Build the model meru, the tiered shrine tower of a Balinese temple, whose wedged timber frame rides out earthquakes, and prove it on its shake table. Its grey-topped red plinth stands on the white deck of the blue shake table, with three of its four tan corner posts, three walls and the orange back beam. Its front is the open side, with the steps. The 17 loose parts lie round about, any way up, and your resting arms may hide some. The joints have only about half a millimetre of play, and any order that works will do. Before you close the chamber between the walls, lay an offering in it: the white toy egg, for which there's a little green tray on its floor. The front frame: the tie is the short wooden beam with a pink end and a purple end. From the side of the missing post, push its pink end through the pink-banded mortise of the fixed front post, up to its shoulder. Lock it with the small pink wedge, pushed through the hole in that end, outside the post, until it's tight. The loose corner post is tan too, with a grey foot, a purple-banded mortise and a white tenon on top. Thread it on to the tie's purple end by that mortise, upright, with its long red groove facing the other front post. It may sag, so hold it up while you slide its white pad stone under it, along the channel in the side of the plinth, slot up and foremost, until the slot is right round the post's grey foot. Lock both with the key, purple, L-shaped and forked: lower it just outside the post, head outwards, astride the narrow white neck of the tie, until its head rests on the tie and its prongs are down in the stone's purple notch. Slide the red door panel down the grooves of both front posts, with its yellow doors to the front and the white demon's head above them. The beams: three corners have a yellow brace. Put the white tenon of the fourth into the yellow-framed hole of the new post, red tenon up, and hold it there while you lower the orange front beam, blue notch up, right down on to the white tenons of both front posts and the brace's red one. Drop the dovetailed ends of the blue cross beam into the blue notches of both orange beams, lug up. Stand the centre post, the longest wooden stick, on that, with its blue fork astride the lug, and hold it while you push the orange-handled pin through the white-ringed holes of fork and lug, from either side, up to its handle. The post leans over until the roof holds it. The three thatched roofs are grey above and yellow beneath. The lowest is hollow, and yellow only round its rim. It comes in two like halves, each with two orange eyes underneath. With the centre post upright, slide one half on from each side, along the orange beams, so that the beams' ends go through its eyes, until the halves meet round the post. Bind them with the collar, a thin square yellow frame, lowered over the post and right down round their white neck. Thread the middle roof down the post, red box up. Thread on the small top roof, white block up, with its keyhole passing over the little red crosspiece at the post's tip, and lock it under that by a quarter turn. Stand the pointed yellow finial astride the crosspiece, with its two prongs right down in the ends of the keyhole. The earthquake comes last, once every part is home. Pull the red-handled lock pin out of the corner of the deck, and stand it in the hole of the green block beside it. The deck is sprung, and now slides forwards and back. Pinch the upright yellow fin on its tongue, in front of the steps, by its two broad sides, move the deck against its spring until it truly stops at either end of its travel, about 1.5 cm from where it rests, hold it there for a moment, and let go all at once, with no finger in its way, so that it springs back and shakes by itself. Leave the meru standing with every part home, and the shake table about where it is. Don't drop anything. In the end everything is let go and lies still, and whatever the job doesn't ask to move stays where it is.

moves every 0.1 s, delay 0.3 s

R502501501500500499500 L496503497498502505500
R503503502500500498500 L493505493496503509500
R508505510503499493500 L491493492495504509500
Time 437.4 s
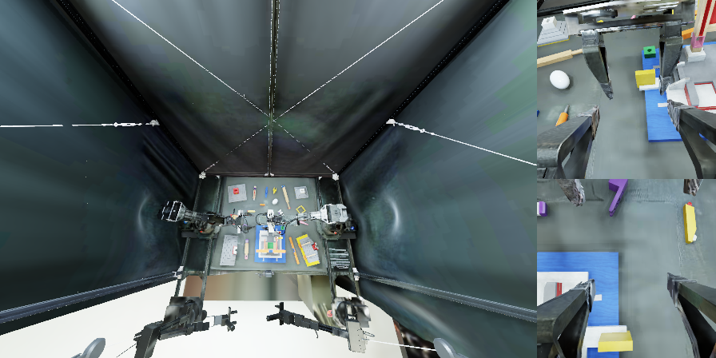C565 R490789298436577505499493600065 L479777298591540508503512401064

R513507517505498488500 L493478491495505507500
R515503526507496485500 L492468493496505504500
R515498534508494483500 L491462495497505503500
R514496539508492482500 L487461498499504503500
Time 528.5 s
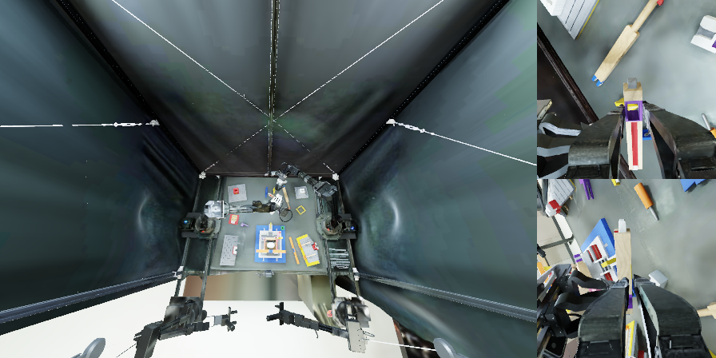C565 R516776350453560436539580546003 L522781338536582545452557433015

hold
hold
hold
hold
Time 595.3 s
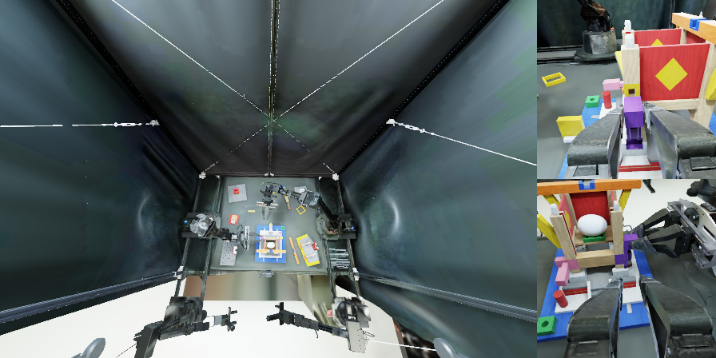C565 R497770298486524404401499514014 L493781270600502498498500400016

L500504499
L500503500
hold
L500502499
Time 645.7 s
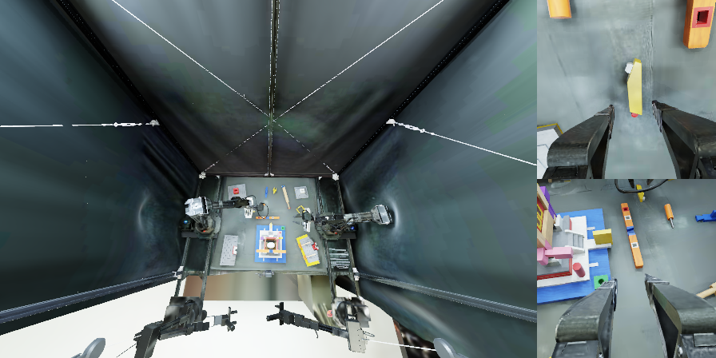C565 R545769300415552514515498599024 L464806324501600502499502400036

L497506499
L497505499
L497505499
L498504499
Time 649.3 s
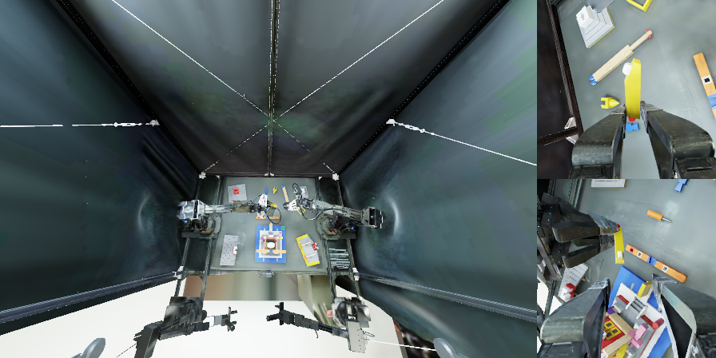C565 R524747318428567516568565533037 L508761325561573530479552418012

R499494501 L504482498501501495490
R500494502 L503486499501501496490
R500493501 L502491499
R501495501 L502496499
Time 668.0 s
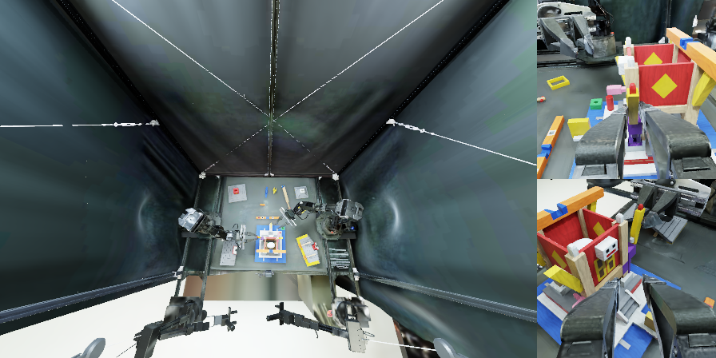C565 R515767286422526443441499581019 L487773271600503497497500400009

L505496500
L504496500
L504496500
L504497501
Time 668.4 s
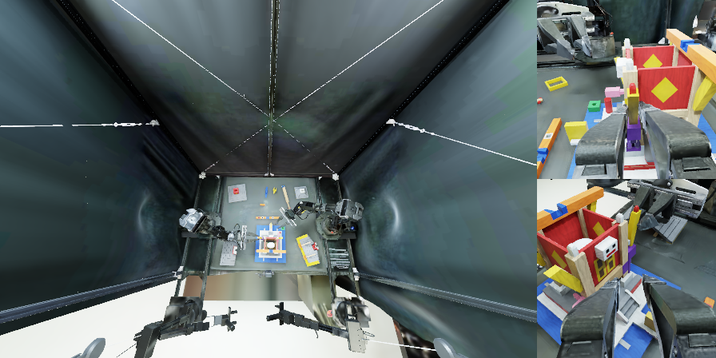C565 R515767286422526443441499581019 L489773270600503497497500400009

L503497500
L502498501
hold
hold
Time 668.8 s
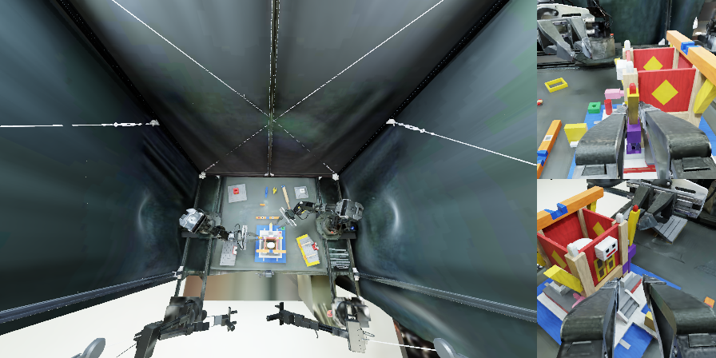C565 R515767286422526443441499581019 L489773270600503497497500400009

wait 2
L501499500
L502501501
L503501500
L503501501
L503501500
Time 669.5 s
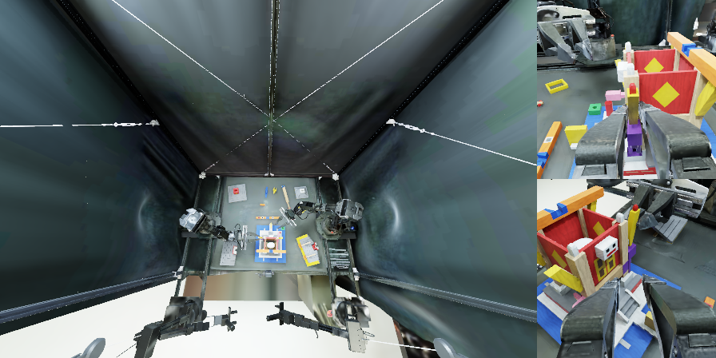C565 R515767286422526443441499581019 L490772270600502497497500400009

L504502501
L504501499
L503501499
L502500500
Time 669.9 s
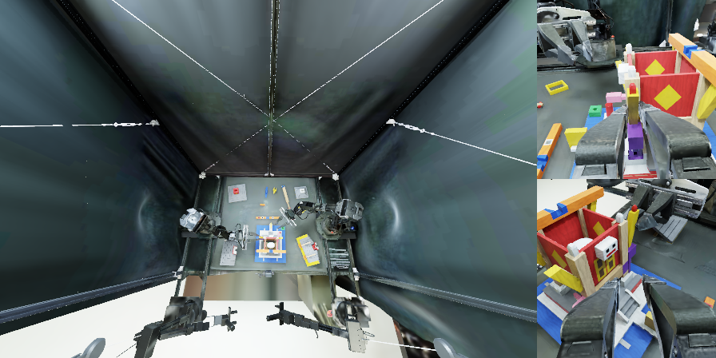C565 R515767286422526443441499581019 L491772270600502497497500400009

hold
hold
hold
hold
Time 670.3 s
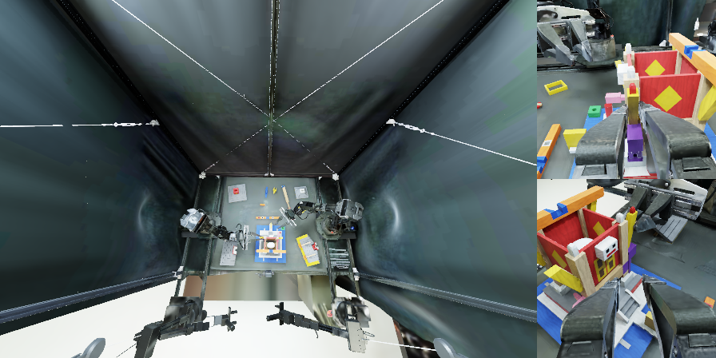C565 R515767286422526443441499581019 L492772270600503497497500400009

hold
R488505514506506499511
R476511528511513497511
R463511543514520497506
R455510552516523497500
R454510558516525495500
R456510562516527493500
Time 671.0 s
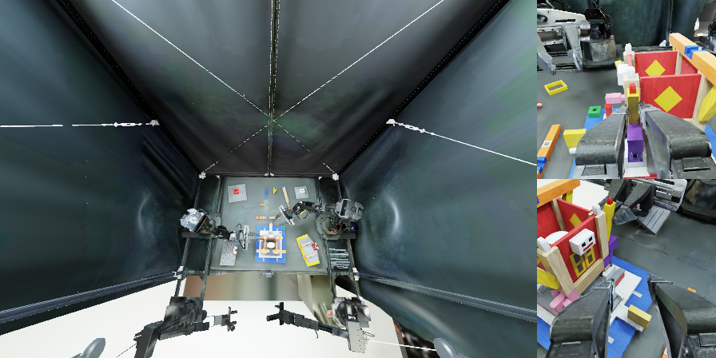C565 R509770295416534458453492588030 L492772270600502497497500400009

R463512564515529489500
R470514563514530486500
R479518554511529481500
R487521545507528478500
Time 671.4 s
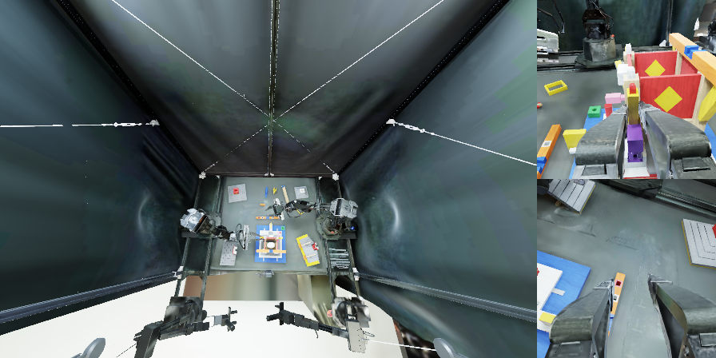C565 R494776318412547496482475595030 L492772270600502497497500400009

R497523529503525474500
R505526516497522471500
R512527494492518469500
R516526479489513468500
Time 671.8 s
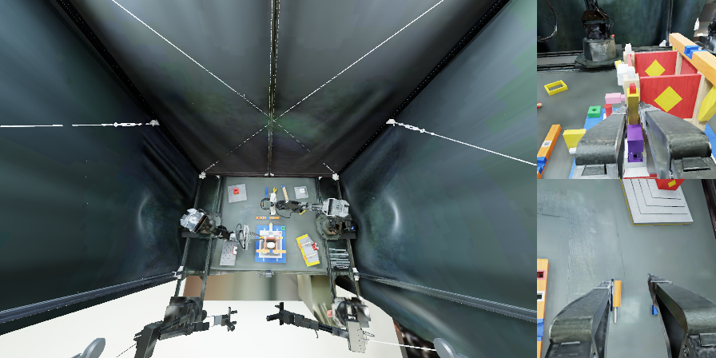C565 R490784336432567531507464593030 L492773270600503497497500400009

R516520463486507469500
R515515454483503471500
R511506450482499476500
R509501450482497479500
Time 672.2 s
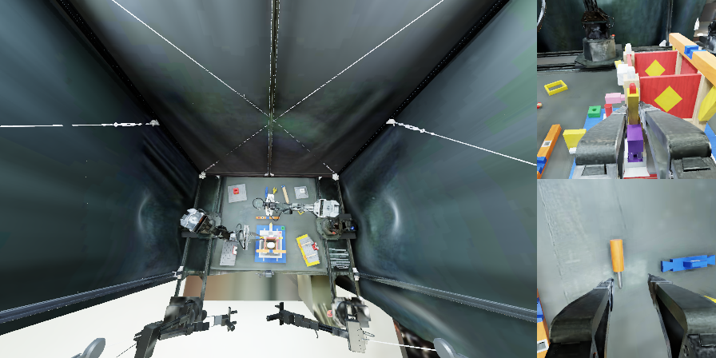C565 R497795332471591531510471595030 L492773270600503497497500400009

R502497457485496486500
R497495463487496492500
R494494478493497497500
R494493490497498500500
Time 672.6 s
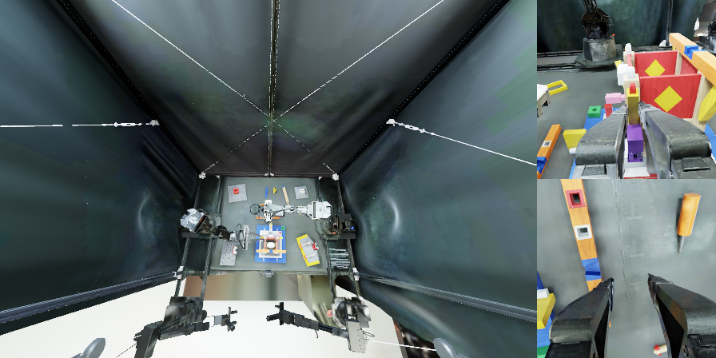C565 R503799316498600509504491599030 L492773270600503497497500400009

R495494497
R496494499
R496494500
R495494500
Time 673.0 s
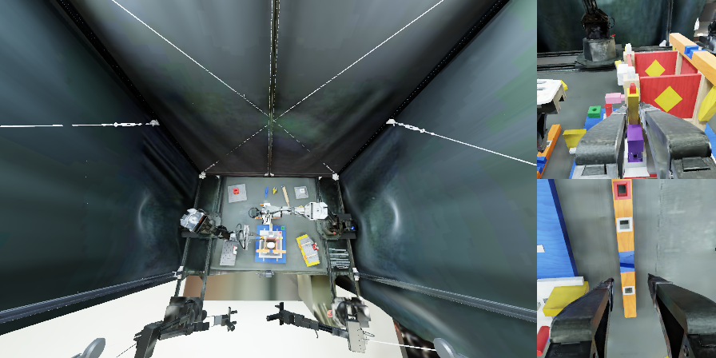C565 R502799310502600502502498600030 L492772270600502497497500400009

R497495499
R498496499
R499497500
R499497499
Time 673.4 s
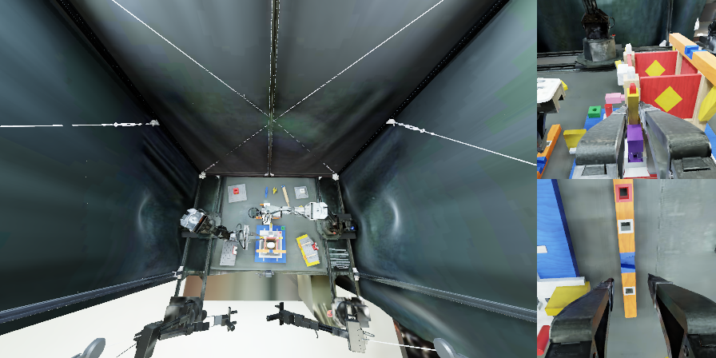C565 R501798310501600502502498600030 L492772270600502497497500400009

hold
R499498500
hold
R499498500
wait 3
R498501500
R496504500501500502500
R497510500
R499514500
R503519500
R505522499
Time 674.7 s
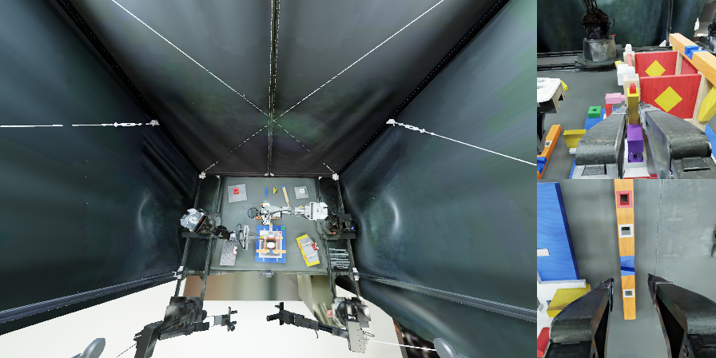C565 R499798310498600504501497600030 L492772270600502497497500400009

R507522500499500496500
R507520499499500496500
R507519499499500496500
R508520499499500496500
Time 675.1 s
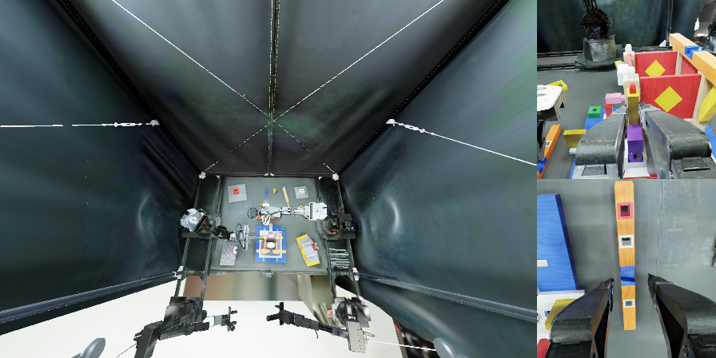C565 R498801310497600504500496600030 L492772270600502497497500400009

R507517499500500497500
R508517499500500496500
R508517499500500496500
R508516499499500496500
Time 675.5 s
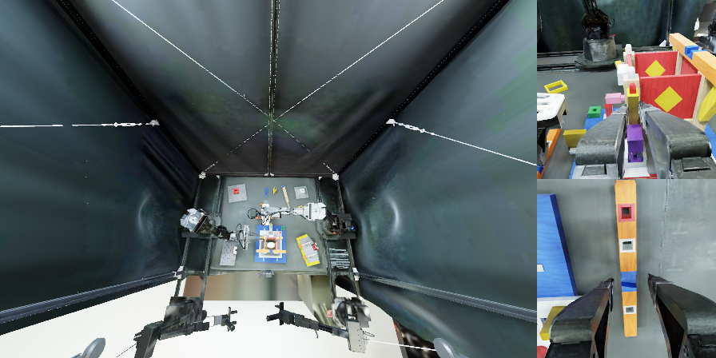C565 R499803310497600504500496600030 L492772270600502497497500400009

R507513499499500497500
R507512499499501497500
R508512499499501497500
R508511500499501497500
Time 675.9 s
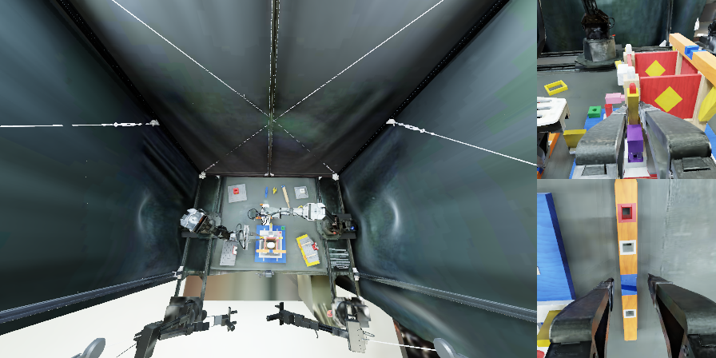C565 R499805310498600504500496600030 L492772270600502497497500400009

R507511500499501497500
R505508500500501497476
R503505500500500498476
R502503501500500499487
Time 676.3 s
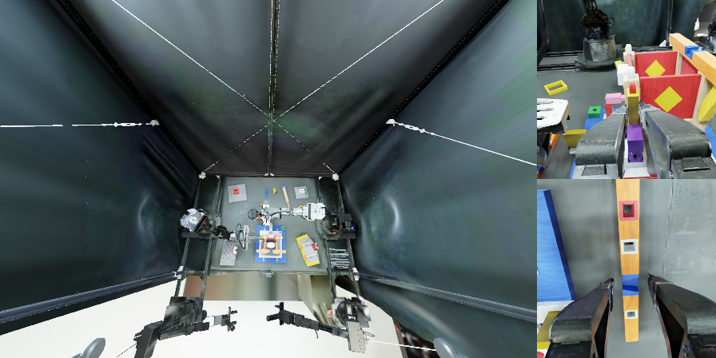C565 R500806310499600503500497600030 L492772270600502497497500400009

R502503501500500499492
R502502501500500499492
R502502500500500499492
R501502501
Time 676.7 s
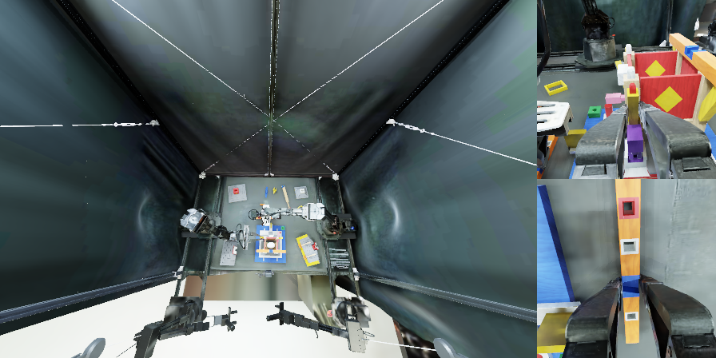C565 R500807310500600503500497600015 L492772270600502497497500400009

R501502500
R501502500
R501502499
hold
R501502501
R501502500
R501502501
R501502500
R501502499
R504494499500500498490
R507486499500500496490
R505472493500501497490
R498459488
R491448481500502504490
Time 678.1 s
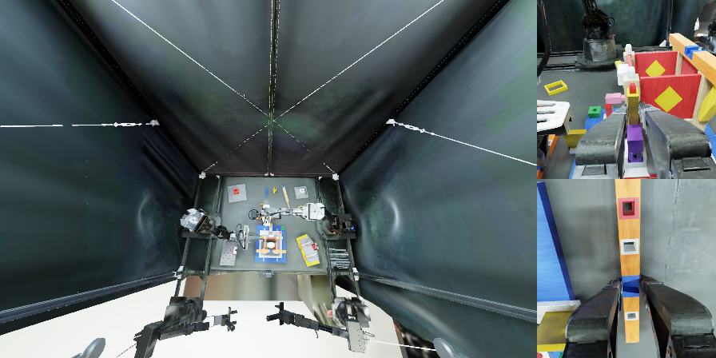C565 R503807310504600503500497600015 L492772270600502497497500400009

R489442474500502505490
R491440469499502506490
R494439467499502505490
R497437465499503505490
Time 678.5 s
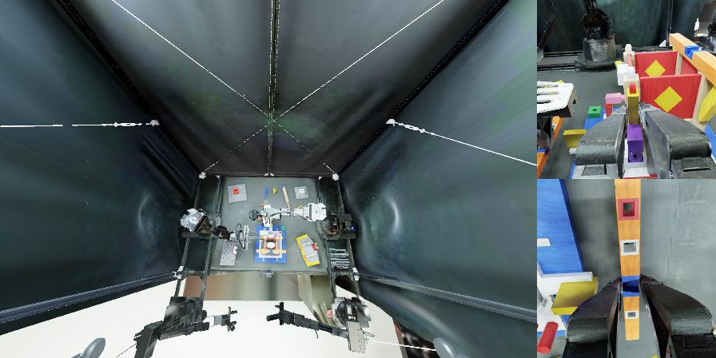C565 R504797305509600502503497600015 L492772270600502497497500400009

R500436465499503505490
R504432462499503506490
R507429460499502506490
R506436456499499507490
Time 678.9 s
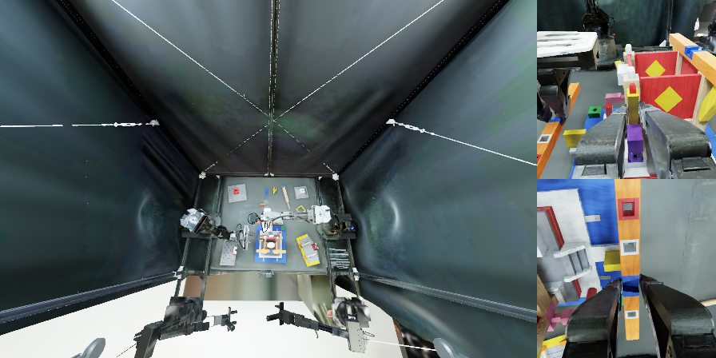C565 R505781294509600501507498600015 L492772270600502497497500400009

R504444451499497508490
R501461462499496508490
R499474475499496507490
R497480487500498506490
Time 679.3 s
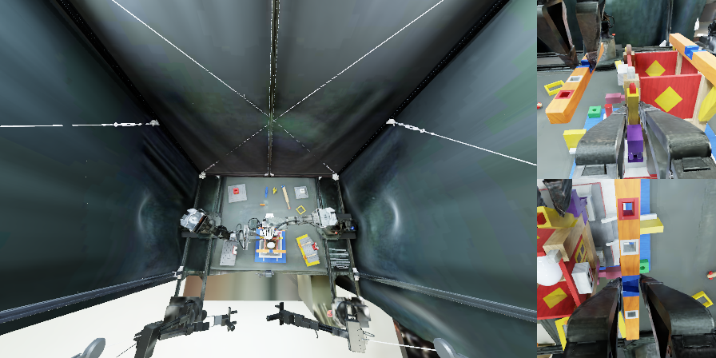C565 R507765280507600501508498600015 L492772270600502497497500400009

R496483491500499505490
R497483490500499505490
R497486488500498505490
R497487488499498505490
